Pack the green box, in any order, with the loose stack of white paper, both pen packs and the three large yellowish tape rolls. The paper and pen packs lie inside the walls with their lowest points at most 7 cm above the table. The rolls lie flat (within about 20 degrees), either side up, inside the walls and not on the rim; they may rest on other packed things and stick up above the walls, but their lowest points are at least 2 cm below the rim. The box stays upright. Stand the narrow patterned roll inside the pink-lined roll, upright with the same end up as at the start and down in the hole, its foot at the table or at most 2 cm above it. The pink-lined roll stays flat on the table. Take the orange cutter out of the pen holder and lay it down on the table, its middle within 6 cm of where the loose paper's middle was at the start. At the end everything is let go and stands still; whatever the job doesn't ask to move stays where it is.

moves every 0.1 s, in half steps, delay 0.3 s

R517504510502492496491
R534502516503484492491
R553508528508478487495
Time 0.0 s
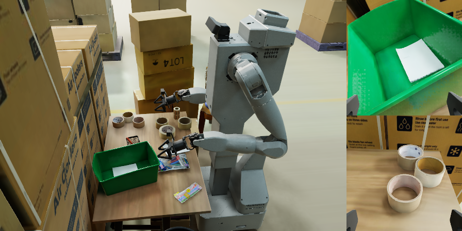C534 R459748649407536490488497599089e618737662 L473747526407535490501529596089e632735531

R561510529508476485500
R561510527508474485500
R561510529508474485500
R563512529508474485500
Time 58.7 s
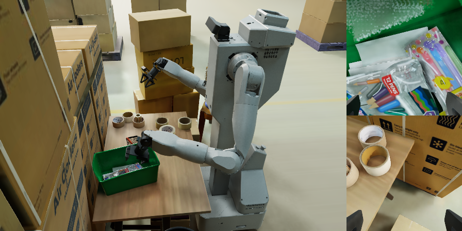C534 R434734704435565461449500586079e561741684 L437762527460591514592539509087e563728492

L498424500
L500458500
L500488498
L502504498
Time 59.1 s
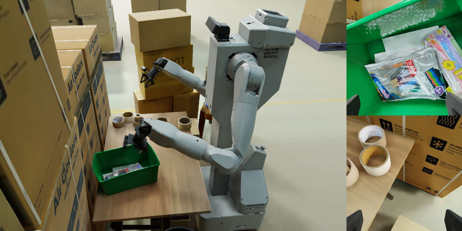C534 R434734704435565461449500586079e561741684 L436744525459590513591540509087e559723487

L504508498
L504506498
L504506498
L504506500
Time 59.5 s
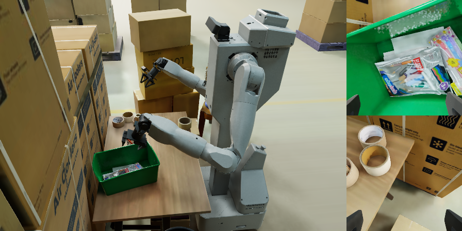C534 R434734704435565461449500586079e561741684 L435737526457589513590542509087e556721485

L504504500
hold
hold
hold
hold
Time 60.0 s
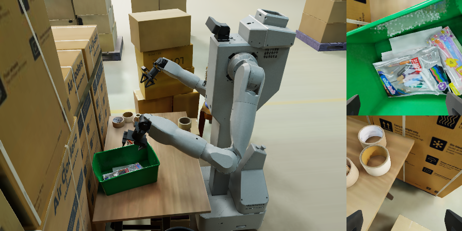C534 R434734704435565461449500586079e561741684 L436738526458590513591541509087e556722485

L498498504e496498500
L494496513502502500500e494498499
L491492527508504503500e490496499
L484488538511504507500e488494499
L476480548513506510500e482492500
L475476560515506508500e476490499
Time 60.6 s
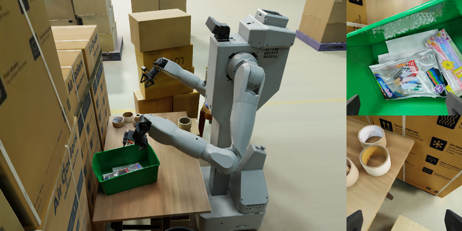C534 R434734704435565461449500586079e561741684 L437739527459590514591540509087e557722485

L474472570519506510500e472488499
L471466577523506511500e472486499
L475464582525506511500e470484499
L474460586525504511500e466482498
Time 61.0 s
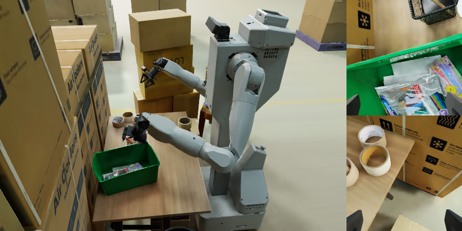C534 R434734704435565461449500586079e561741684 L433737540456586527590543510087e553720485

L476460588527504507500e464480498
L478456586527502507500e462478498
L477454582528498505500e460476497
L481456580528498503500e460472495
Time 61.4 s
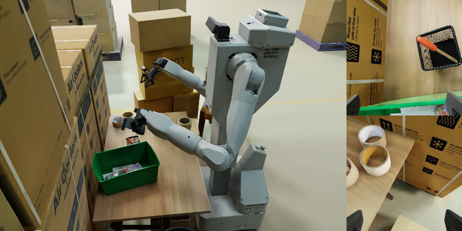C534 R434734704435565461449500586079e561741684 L430731558453576545588545514087e548717485

L483458579528496499500e460470495
L482462568527492497500e460468495
L483466560525488495500e460468495
L484472553523486493500e462466494
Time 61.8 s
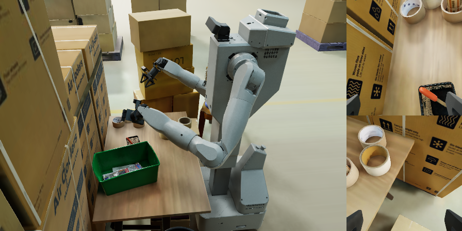C534 R434734704435565461449500586079e561741684 L427725577453564560588542525087e541713484

L485480545519486490500e462464494
L484488534515484488500e462462494
L483494526512480485500e462460494
L484502518510478483500e464460494
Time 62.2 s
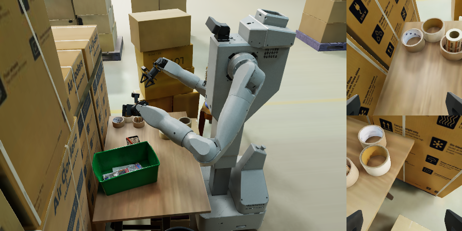C534 R434734704435565461449500586079e561741684 L426721591451555568587529539087e533707483

L487510509506478483500e467458492
L488518499502476482500e469458492
L489524491498476480500e471458493
L492528483494476479500e471458493
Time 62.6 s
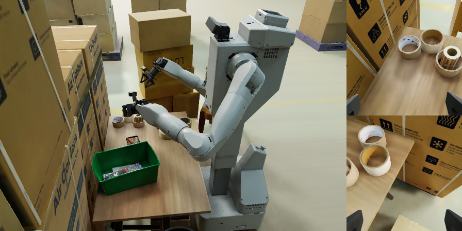C534 R434734704435565461449500586079e561741684 L425723597449556566584513553087e527700482

L495530477492476481500e473458493
L497532470490478481500e477458491
L500534464488478481500e479460492
L501534458486478482500e481460494
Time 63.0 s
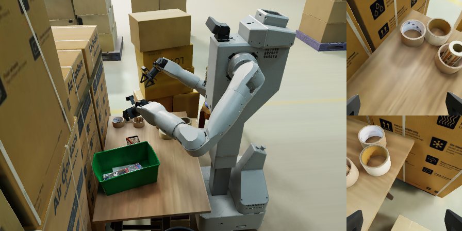C534 R434734704435565461449500586079e561741684 L425731595449565556574500567087e521692481

L505532456486480482500e483462494
L507528455484482482500e485464494
L507524455484482484500e485466494
L507520457485484486500e487468494
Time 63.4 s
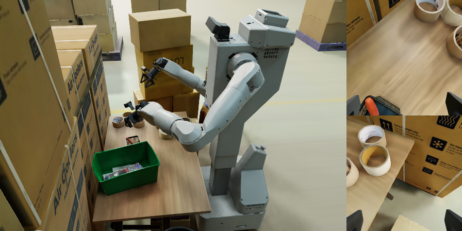C534 R434734704435565461449500586079e561741684 L427741588453578542562495578087e518685479

L508518461487488488500e491472495
L506514462487490490500e493476495
L506510466489490493500e493480495
L505506472491492493500e494484497
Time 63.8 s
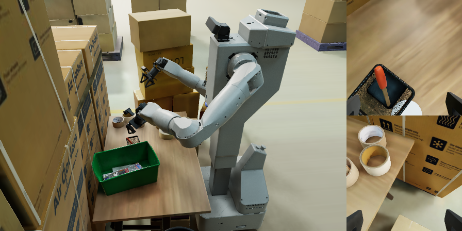C534 R434734704435565461449500586079e561741684 L431749580460587528552496586087e515679478

L502502480494494495500e496488498
L497500488e496492500
L495498493e498494500
L494496497
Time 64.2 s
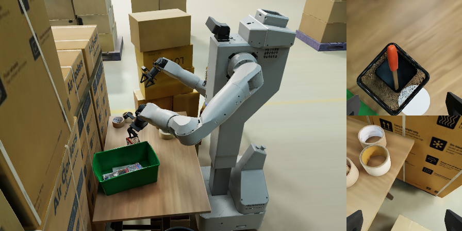C534 R434734704435565461449500586079e561741684 L434752574465591520546498589087e514676478

L494494499
L496496500
L496496500
L496498500
